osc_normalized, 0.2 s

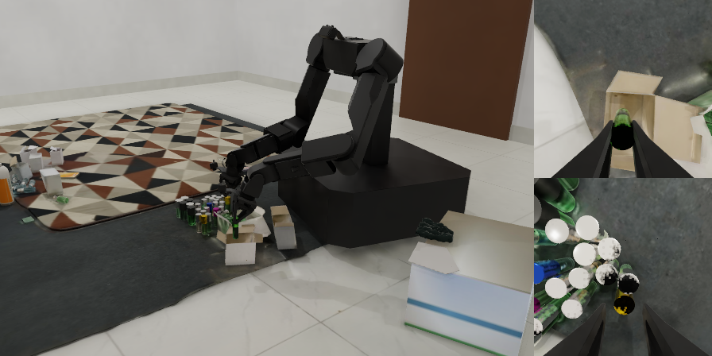R 427 -216 98, 19 -19 -96, -71 -71 0, 36. L 512 179 158, 43 -7 -90, -18 -98 -1, 18. Camera 954 1681 879, -33 -88 -34, -94 35 0

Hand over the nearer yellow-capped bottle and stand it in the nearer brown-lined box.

[0.003, 0.002, -0.041, -0.001, -0.003, -0.001, 0.27, 0.020, 0.006, -0.106, 0.000, 0.000, 0.000, 0.89]
